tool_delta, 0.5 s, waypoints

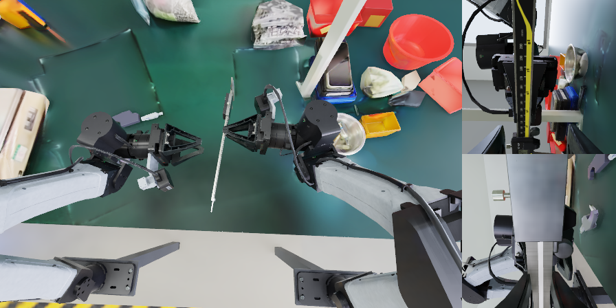R -13 433 198, -99 3 13, 4 100 1, 16. L -89 445 166, 100 2 0, -2 100 -6, 45. Camera 624, -2 95 31, 100 2 0

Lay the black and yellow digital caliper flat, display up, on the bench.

R498504519502491504484 L499493508501505505499
